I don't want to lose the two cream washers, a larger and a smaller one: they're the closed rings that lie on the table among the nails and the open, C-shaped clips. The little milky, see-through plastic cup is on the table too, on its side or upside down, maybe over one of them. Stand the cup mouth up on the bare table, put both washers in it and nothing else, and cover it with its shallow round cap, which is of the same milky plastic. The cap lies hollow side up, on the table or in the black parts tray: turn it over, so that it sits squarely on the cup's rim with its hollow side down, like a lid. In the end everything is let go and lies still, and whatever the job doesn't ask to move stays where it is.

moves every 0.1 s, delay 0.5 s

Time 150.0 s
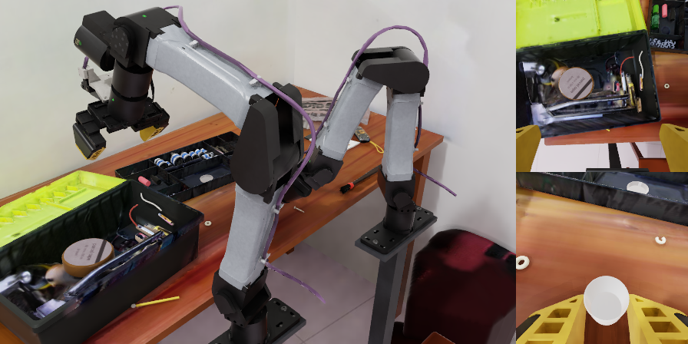C530 R487679511436556552558492581029 L435610454468589532572501570093

R489481500500502511500
R490481500500501510500
R490482500501501510500
R490482500501501510500
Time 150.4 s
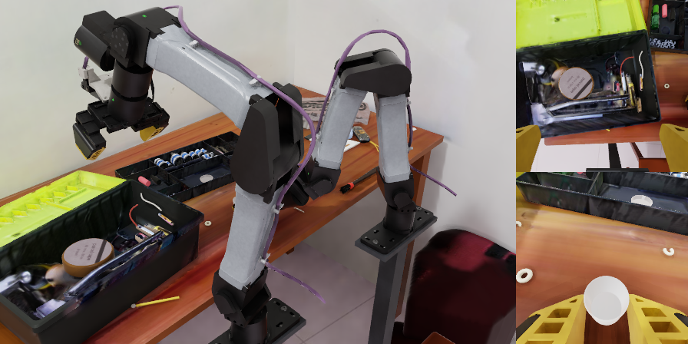C530 R485678512432550553559495581029 L435610454468589532572501570093

R490482500501501510500
R491483500501501509500
R491483500501501509500
R492485500501501508500
R492486500500501507500
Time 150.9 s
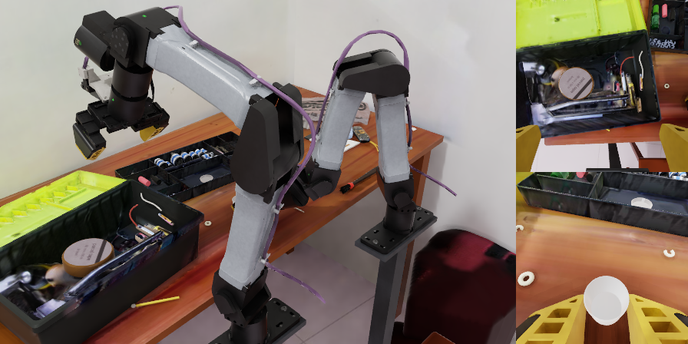C530 R484678512431549553559496580029 L435610454468589532572501570093

R493487500500501507500
R493487500500501507500
R492487500500501507500
R493487500500501507500
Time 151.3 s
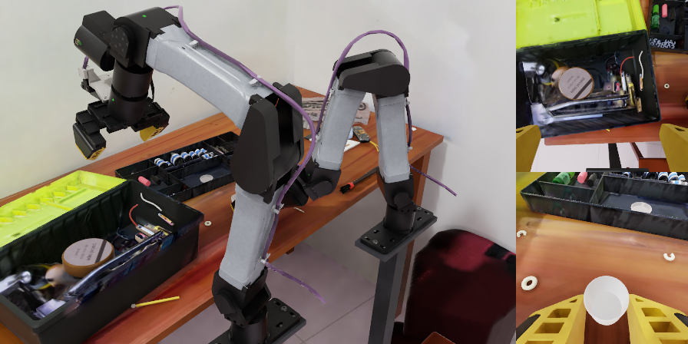C530 R484677512430548554560497580029 L435610454468589532572501570093

R493487500500501507500
R492487500500501507500
R492487500500501507500
R492487500500501507500
R493487500500501507500
R489481500501501510500
R486477499501501512500
R487478499501501511500
R489482499500500509500
R494490500500500505500
R498497500500500501500
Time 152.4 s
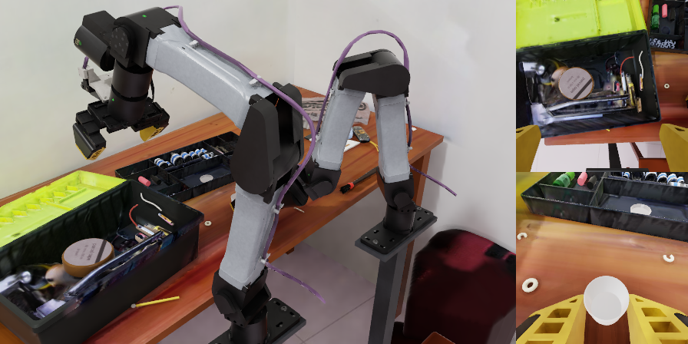C530 R484676512430546554560498580029 L435610454468589532572501570093

R498497500
R498497500
R498497500
R498497500
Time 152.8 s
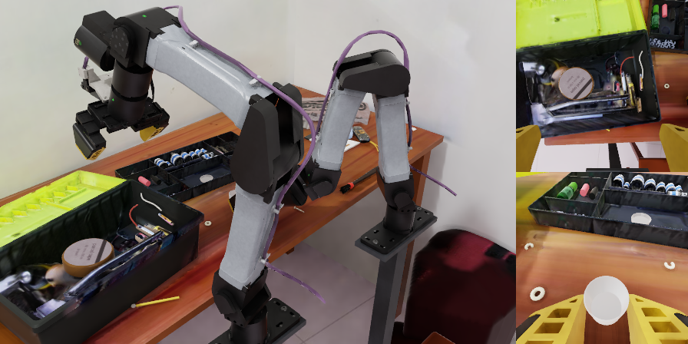C530 R482674512428543555560500580029 L435610454468589532572501570093

R498497500
R498497500
R498497500
R498497500
R498497500
R498497500
R498498500
R498498500
R498497500
R498505500502499500500
R498512500503499500500
R498516500503499500500
R498515500503499502500
R497506500503499504500
R498502500503499504500
R499500499501500504500
R501500499500501504500
R502500500499501503500
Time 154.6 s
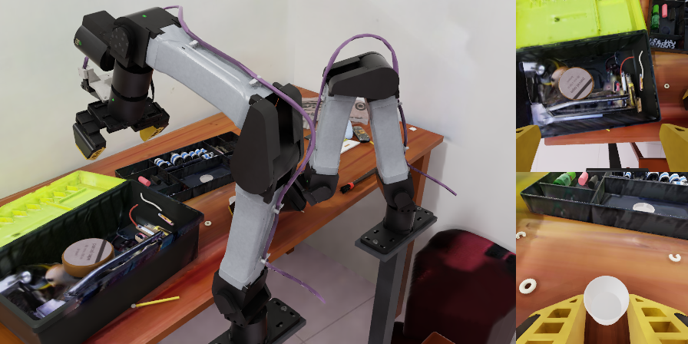C530 R483680512429545555560497580029 L435610454468589532572501570093

R502501500
R502501500
R502501500
R502501500
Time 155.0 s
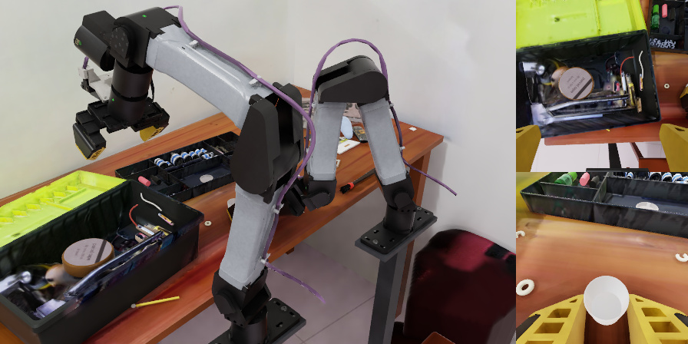C530 R481680512428542555560498580029 L435610454468589532572501570093

R502501500
R502501500
R503501500
R503502500
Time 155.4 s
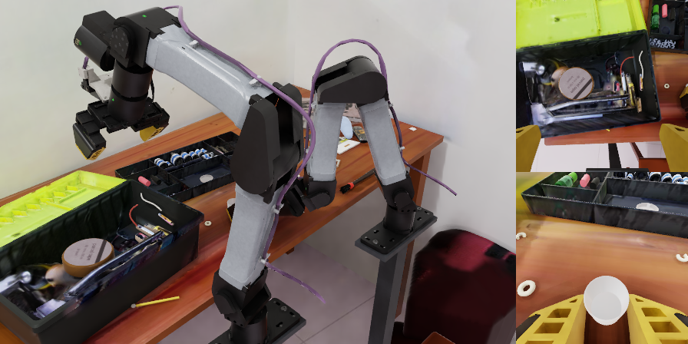C530 R481680512428542555560498580029 L435610454468589532572501570093

hold
hold
hold
hold
R501501500501500500520
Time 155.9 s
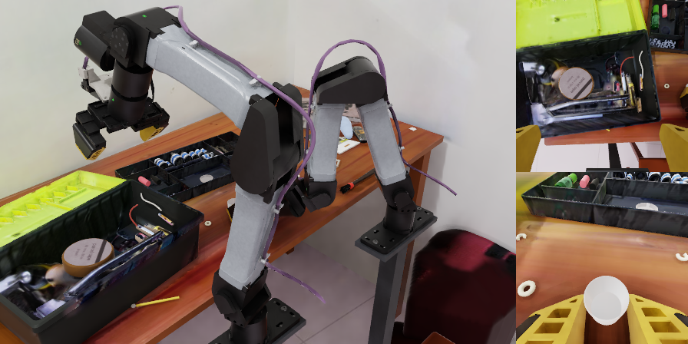C530 R482680512428542555560499580029 L435610454468589532572501570093

R501500499501500500520
R500500500500500500512
hold
hold
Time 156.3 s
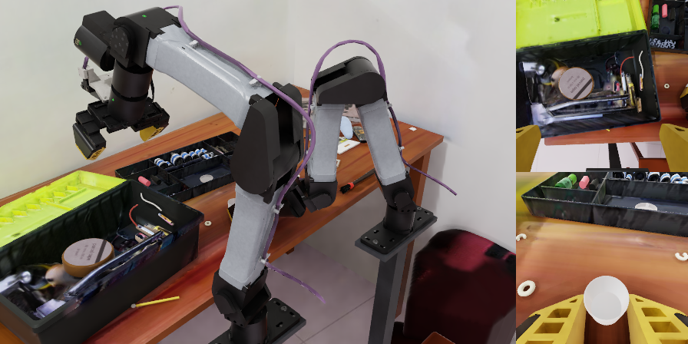C530 R482680512427541555560500580029 L435610454468589532572501570093

hold
hold
hold
hold
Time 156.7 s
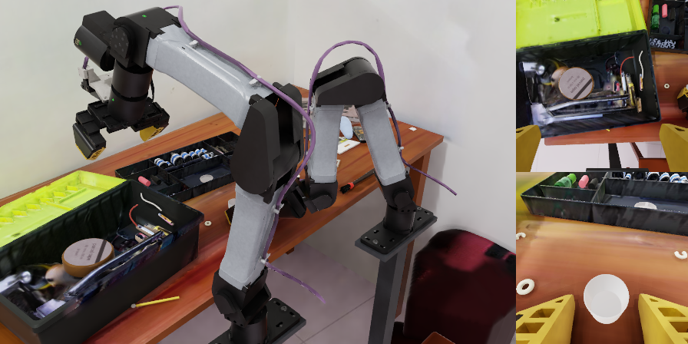C530 R482681512428541555561499580048 L435610454468589532572501570093

hold
R496485500
R493470499500499501500
R495459502496498498500
R498454505493496495500
R507469511489495487500
R516487515486495478500
R522506515483493470496
R526513513482491467500
R529522512479490464494
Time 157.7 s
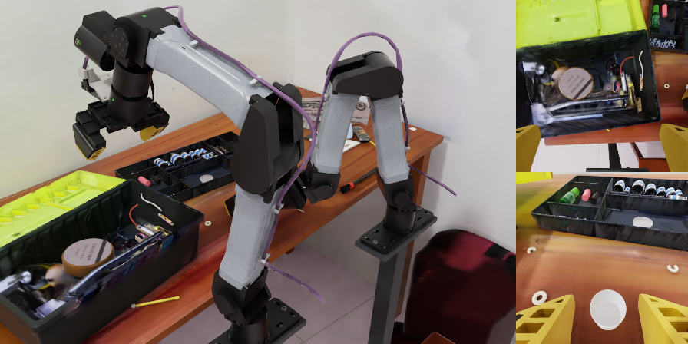C530 R481669512426540554560503580048 L435610454468589532572501570093

R532527510477490463500
R531522508476490465494
R531519506475490466494
R532514505474490468494
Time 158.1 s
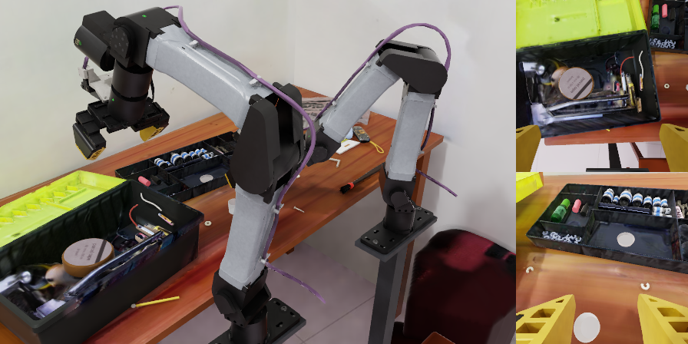C530 R485663523437561548562502579044 L435610454468589532572501570093

R532509505474491469495
R532507504474491470494
R533507503474491471494
R532508499475492474500
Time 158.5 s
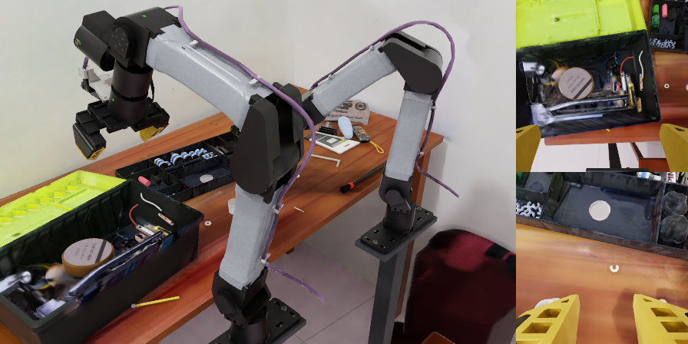C530 R492666532458585533561500579036 L435610454468589532572501570093

R531508496477493476500
R525509491481493482500
R520510488484494486500
R514512488489495492500
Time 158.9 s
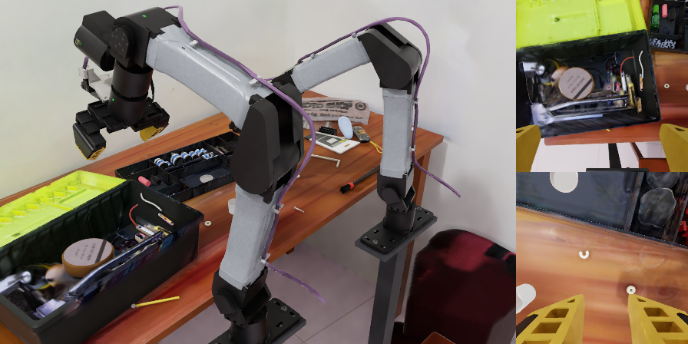C530 R496667539477596517560500580029 L435610454468589532572501570093

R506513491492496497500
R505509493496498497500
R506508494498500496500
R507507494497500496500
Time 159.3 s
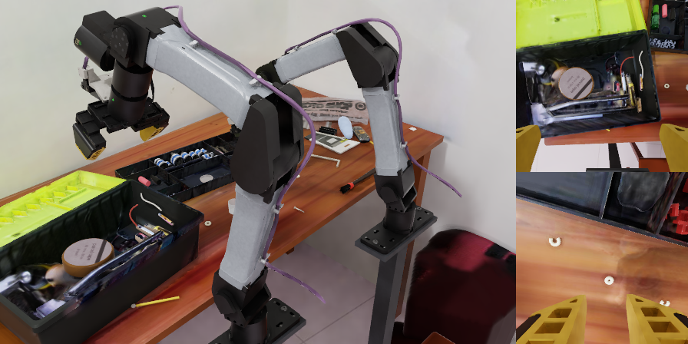C530 R501671542494600504557500582028 L435610454468589532572501570093

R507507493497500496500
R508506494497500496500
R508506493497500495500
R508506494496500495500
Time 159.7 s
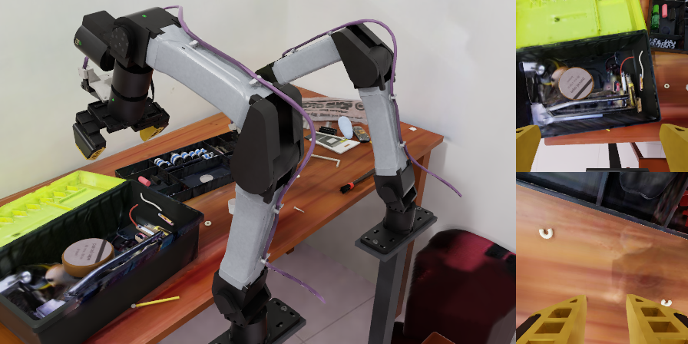C530 R502673542496600502556500583028 L435610454468589532572501570093

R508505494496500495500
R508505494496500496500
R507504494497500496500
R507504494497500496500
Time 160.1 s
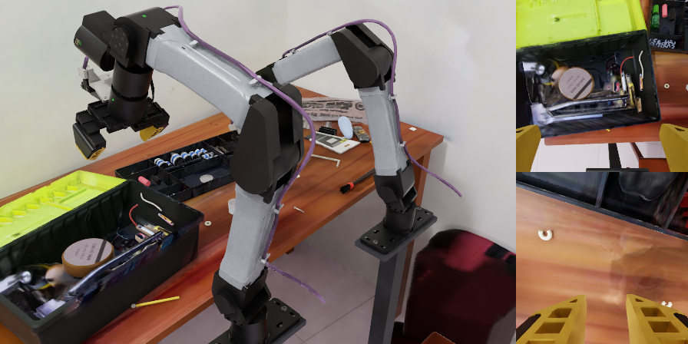C530 R502673542496600503556500583028 L435610454468589532572501570093

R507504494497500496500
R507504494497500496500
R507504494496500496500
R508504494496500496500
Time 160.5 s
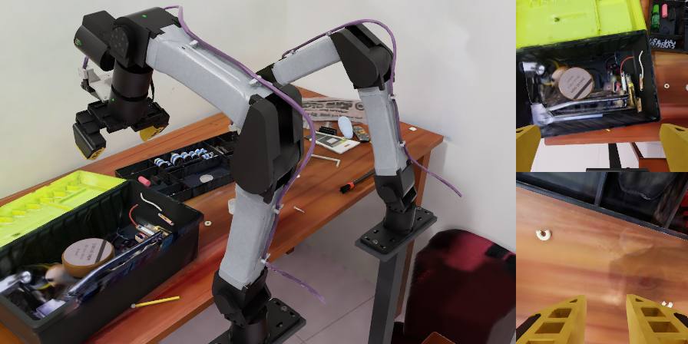C530 R502673542496600503557500582028 L435610454468589532572501570093

R507504494496500496500
R507504494497500496500
R506504493497499496500
R507504494497500496500
R514491485496500496500
R520479476496501496500
R520481458497504499500
R518483443499506502500
R517492442498507502500
R513499453498507501500
R510510474497507498500
R509517485496506495500
R506513492497504496500
R505510494497502496500
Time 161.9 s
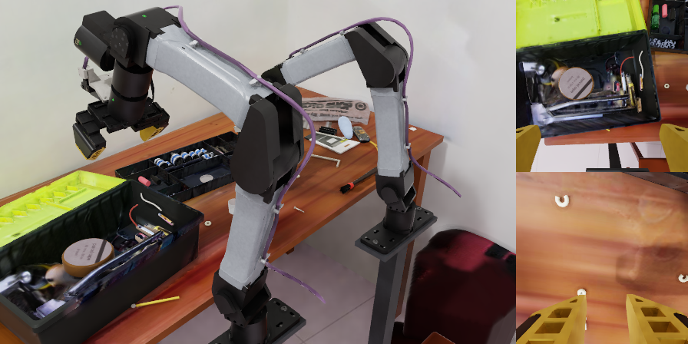C530 R507670528495600503558501581028 L435610454468589532572501570093

R506506493497500496500
R507504493497500496500
R508504493497499496500
R508504493497499496500
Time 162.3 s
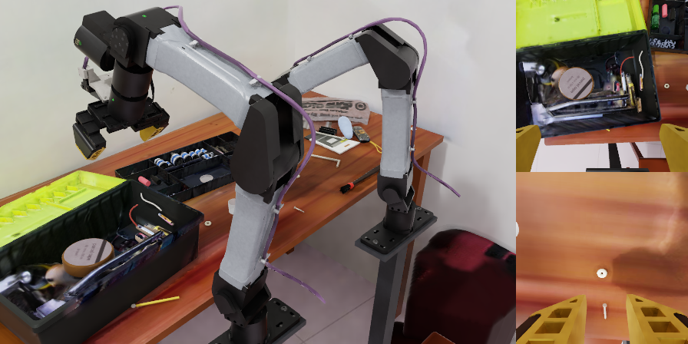C530 R508673523496600502563501578028 L435610454468589532572501570093

R508504493497499496500
R508504493497499495500
R508504493497499495500
R507504493497499496500
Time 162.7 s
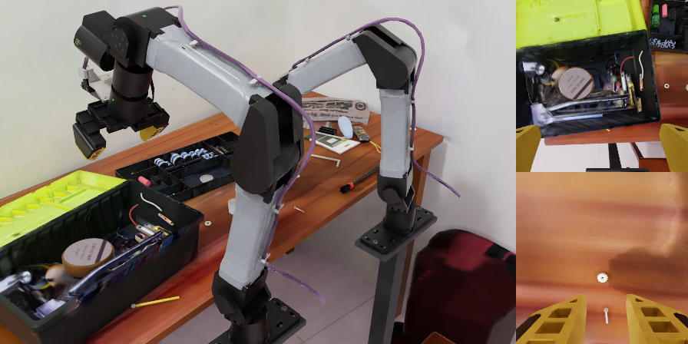C530 R508673523496600502564501577028 L435610454468589532572501570093

R507503494497499496500
R506502494498499496500
R506502494498499496500
R506502494498499497500
R507502494498500496500
R507502495497500496500
R507502495497500496500
R507502495498500497500
R507502495498500497500
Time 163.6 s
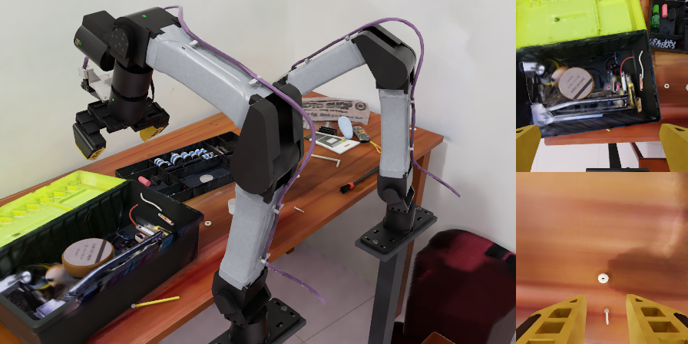C530 R508674523496600502564501577028 L435610454468589532572501570093

R507502495498500497500
R506502495498500497500
R506501495498500497500
R506501495498499497500
R505501495498499497500
R506501495498499497500
R506501495498499497500
R505501495498499497500
R506501495498499497500
R506501495498499497500
R506501495498499497500
R503511496498499497500
R500522496498499497500
R500526497498499497500
R498524498
R496515500
R495509500
R497506500
